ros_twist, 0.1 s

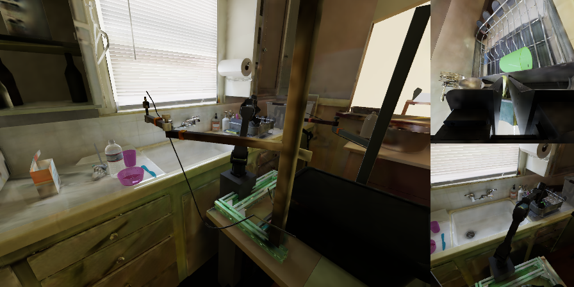R 353 -525 348, 51 -57 -64, -79 -3 -61, 8. Camera -508 616 643, 70 -62 -35, -66 -75 1

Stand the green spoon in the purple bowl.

twist: {linear: {x: -0.042, y: 0.002, z: 0.043}, angular: {x: 0.02, y: -0.25, z: -0.04}}
gripper: {position: 0.002}
